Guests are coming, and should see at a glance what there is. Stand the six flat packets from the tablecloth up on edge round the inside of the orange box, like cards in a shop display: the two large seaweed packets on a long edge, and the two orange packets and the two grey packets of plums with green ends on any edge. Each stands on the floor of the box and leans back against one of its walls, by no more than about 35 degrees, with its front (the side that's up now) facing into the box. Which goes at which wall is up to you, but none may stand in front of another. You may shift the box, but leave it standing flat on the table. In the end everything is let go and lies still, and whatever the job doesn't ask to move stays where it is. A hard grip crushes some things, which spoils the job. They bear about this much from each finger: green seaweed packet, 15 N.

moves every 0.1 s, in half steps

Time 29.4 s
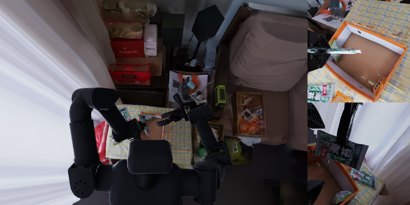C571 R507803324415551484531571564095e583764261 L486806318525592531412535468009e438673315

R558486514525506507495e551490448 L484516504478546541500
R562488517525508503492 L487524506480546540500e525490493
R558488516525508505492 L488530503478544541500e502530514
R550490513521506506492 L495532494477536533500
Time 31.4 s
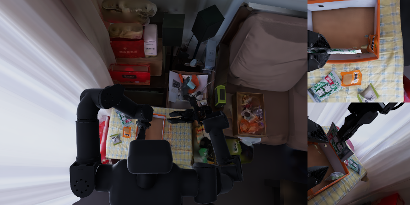C571 R524799330412547504531552579047e594762245 L483815317490599501402490516009e444678317

R500500500500500500492
R500500500500500500492
R500500500500500500492
R500500500500500500495
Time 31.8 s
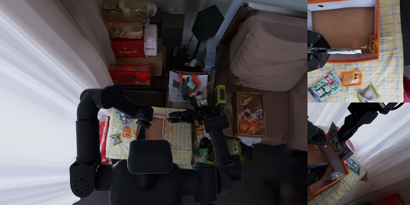C571 R524799330412547504531552579036e594762245 L483815317490599501402490516009e444678317

hold
hold
hold
L500512500
L500526500
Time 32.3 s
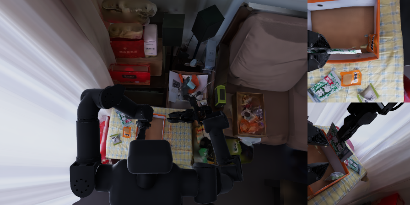C571 R524799330412547504531552579035e594762245 L483816317489599501402490516009e444681318

L500554500e478568519
L500574500e470594521
L501582492
L504578496
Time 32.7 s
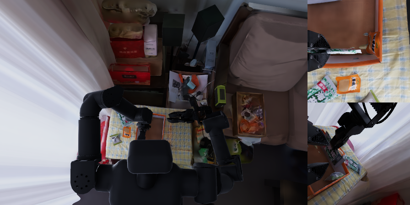C571 R524799330412547504531552579035e594762245 L483830317490599501402490516009e441695320

L500558500e480572504
L500540498e464564502
L504520496498496502507
L506508495501498506507
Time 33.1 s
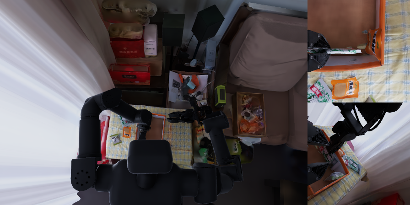C571 R524799330412547504531552579035e594762245 L482838317487599501402487516012e440705321

L506498501504500516505e506530497
L504494500503500526500e516540496
L508494497503498528500
L504492500505498530500
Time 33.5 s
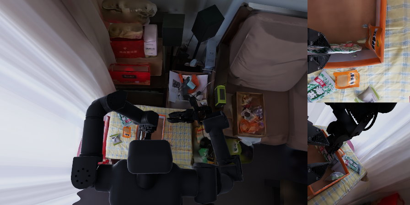C571 R524799330412547504531552579035e594762245 L481836317467594504407467515015e444711320

L490494503504500522523e509534495
L479498506504500514523e477536496
L472502499499496506517
L478500500498498502506
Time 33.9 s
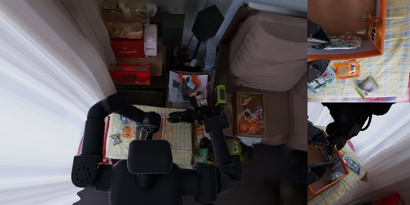C571 R524799330412547504531552579035e594762245 L477836317459591505410458515036e443716319

L484488504e460516498
L494478505e453518497
L501464494495496491500
L500450496494496485500
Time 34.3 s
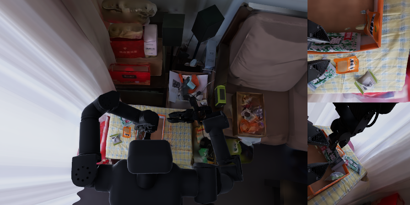C571 R524799330412547504531552579035e594762245 L475830317461592504409461515037e433716319

L466458504487490475500
L440476503478486466500e358476476
L410510506472480465538e352498458
L406540504470478461538
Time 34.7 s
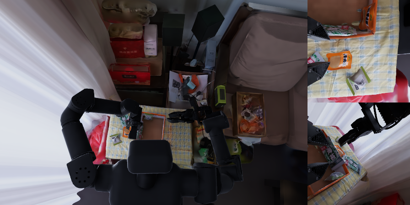C571 R524799330412547504531552579035e594762245 L463829317485598484401487511054e411712315

L418562505477480472529
L438570503484486484511
L470554497491494491500
L480538500496496496500
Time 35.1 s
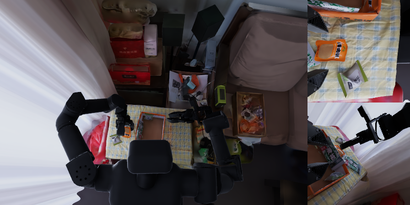C571 R524799330412547504531552579035e594762245 L452841317498596474400500504074e404718310

L496518500
L498506502
hold
hold
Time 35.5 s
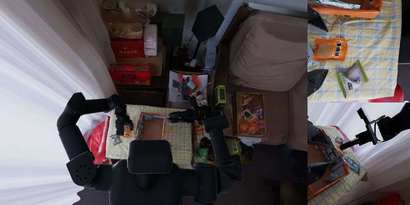C571 R524799330412547504531552579035e593762245 L452842317499596473400500504074e405719310

hold
R498500500 L502506500
R496500500 L502514500
R492498499502502500500 L502530496500502500500
R486498500502504498500 L501542494500504500500
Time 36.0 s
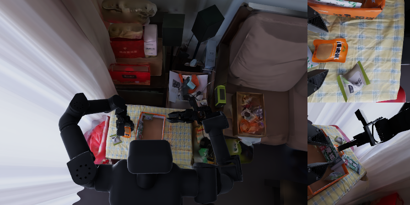C571 R523799330412547505532552579035e593763245 L452846317499596473400501505074e406721311

R484498498500506498500 L499544490
R484498498502506498500 L497542490
R484498498502506498500 L497530492
R484498498502506498500 L499520494
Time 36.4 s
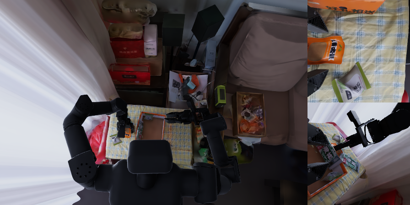C571 R520799330413549509537550578035e591764243 L452853315499596473400501506074e410726311

R484498498502506498500 L500510498500500502495
R484498498502506498500 L500504500500502502495
R484498498502506498500 L498500500500500500490
R484498498502504498500 L498500500500500500490
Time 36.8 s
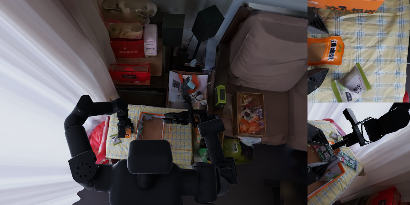C571 R517798329415550514541549577035e588766241 L452854315498596473400500506067e410726311

R486498498502504498500 L498500500500500500490
R486498498502506498500 L498500500500500500490
R488500497 L498500500500500500490
R492500499500502498500 L498500500500500500490
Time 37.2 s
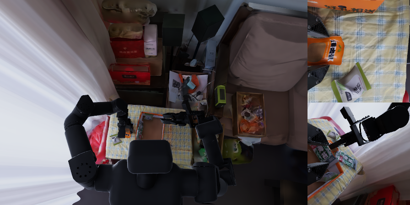C571 R514798329416551516544548576035e586767240 L452854315498596473400500506056e410726311

R496500500 L498500500500500500490
R496498500 L500500500500500500490
L500494500500500500490
L500486500500500500495
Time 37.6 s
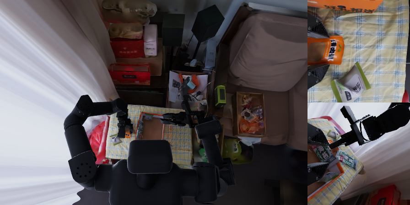C571 R514798329416552516544548576035e586767240 L452853315498596473400500506054e409725311

L500462502502500500495
L500440504502500500495
L505418506500498498505
L505408508e452456485
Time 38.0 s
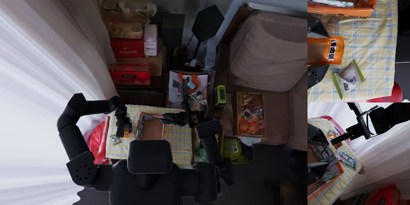C571 R514798329416552517544547576035e585767240 L451841314498596472400500506054e403719310

L505418508e458464485
L509434505
L506460503
L502478504
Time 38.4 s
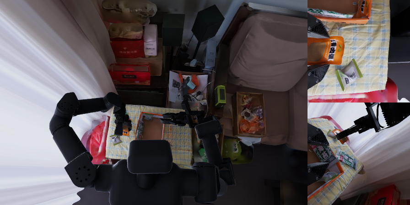C571 R514798329416552517544547576035e585767240 L452830315499596473400500506054e398713308

L500492500
L500496502
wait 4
L508496503502494496500
R498500500 L515492506503488490500
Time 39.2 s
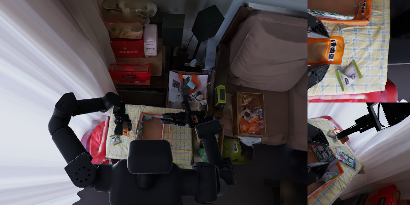C571 R514798329416552517544547576035e585768240 L453829315502596473400503503054e396713306

R498500498502502500500 L529486511504474477500
R496500498 L542482513505462469500
R496500496 L548480515504454465500
L554478514504452461500
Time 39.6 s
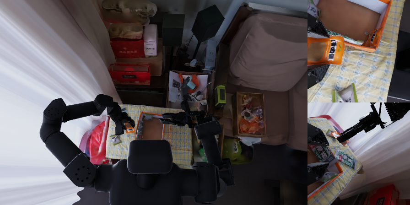C571 R513798329416552518545547576035e585768239 L462825319531593482407526475053e386713298

R496500498500502498500 L552478516506450459500
R496502498 L552478514506450459500
R494500499 L552478512506450459500
R496502498500502500500 L552478512504450459500e470530445
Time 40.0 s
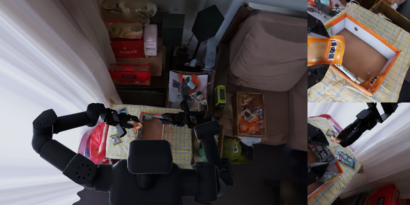C571 R512798329417552518546546576035e584768239 L473819324561579504434553447053e377717287

R494500499 L551478510504450459500e479532452
R494500497500502500500 L552478512504450459500
R496500498 L553480508504452459500
R496502498500502498500 L551482510504452459500
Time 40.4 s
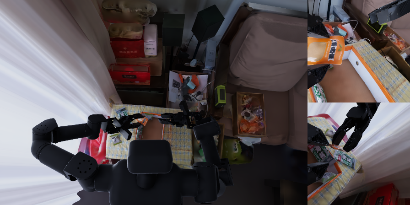C571 R511797329417553519547546575035e583769239 L484813330575557534477570433053e376723281

R496502498 L553484506502454460500
R494500497500502500500 L553482506504454461500
R496500498 L547486503502462468500
R498502498 L542490499501470472500e529562493
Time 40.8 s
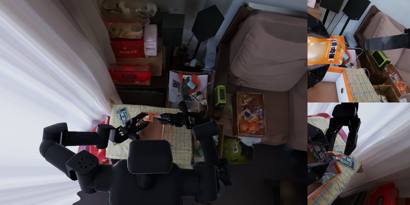C571 R510797329418553520548546575035e582769239 L493809333573535559518573435053e380733281

R494504501502502498500 L528492503502478480500e523548489
R490506501 L518498498499484488500
R476514501 L508500499499492494500
R466524504 L508500497
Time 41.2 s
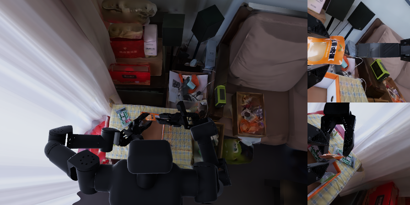C571 R507799329418554521549545575035e580770239 L496808333569529566530572437053e383739280

R458526507
R459526509e485506512
R471518507500500502465e493502511
R482512504498500502465
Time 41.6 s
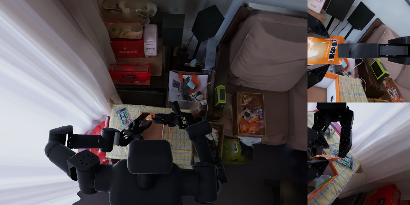C571 R501804331418553521549545575024e577771240 L496808333569529566530572437053e383740280

R492506503498500500476
R492500497500498500492
R491498495500498502493 L504498500
R491498495500500502493 L504498498
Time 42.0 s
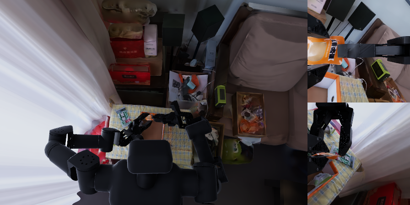C571 R501805332419554522550545574008e577771241 L496809334569529566530572437053e383740280

R493498495 L504498498
R493498495 L504496498
R493498495 L504496498
R493498495 L504498498
R494498497 L504498498
R494498497 L502496500
R494498497 L502496500
R494498497 L504498498
R494498497 L504498498
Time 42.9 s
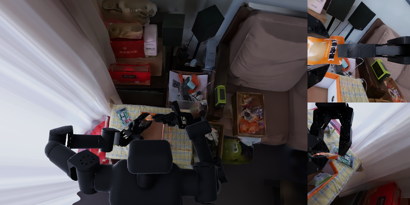C571 R501805332419554522550544574008e577771241 L496809334569529566530572437053e383739279

R494498497 L497494494500500498524
R494498497 L493492489500500498524
R500498498501494492493 L473494475498502502519
R513502505502492480493 L448500468499502508507
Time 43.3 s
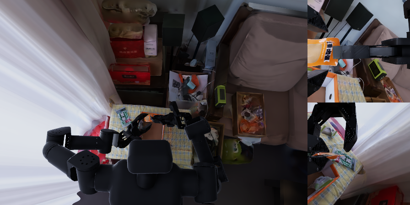C571 R499805330419556519548544576007e578770244 L494806330570529565530572437076e380737277

R517498512506482465493 L431512461496510521500
R520498514511476453493 L423524458493518531500
R520494520512472446493 L412538468491526543511
R520494520512472444493 L410550472490532551511
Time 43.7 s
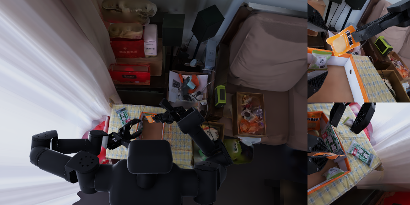C571 R503806330439579509546525585007e584763263 L480812320571550549499571429081e372726270

R521496522513474450493 L407550482492534553509
R518498520511476456493 L407550480492534553500
R520506518509482459493e523382620 L409550482492534553500
R529506527511484458493e504382612 L411550480490534551500
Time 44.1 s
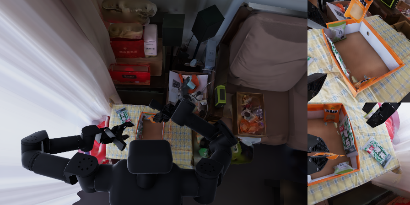C571 R503808330461592504536511593007e586748283 L463823313557578525453556431087e368718267

R531506529511482456493e485390602 L409550480490534551500
R530504533510484461493 L407550482492534553500
R521506524508484467493 L413550479492534553500e508514513
R518508520508484467493 L417550477490534551500e512522519
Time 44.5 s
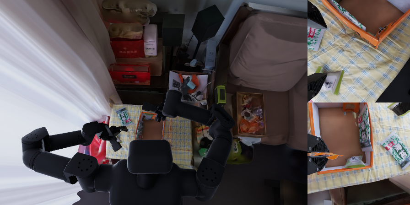C571 R507810332485599505525499597007e580731299 L445834307526596507420526446087e369719270

R516508518509486471493 L427546476489530544500
R514506521507488475493 L433540479490526539500
R512502515504492483493 L453526489495516527500
R508498513505496489493 L471516495498508514500
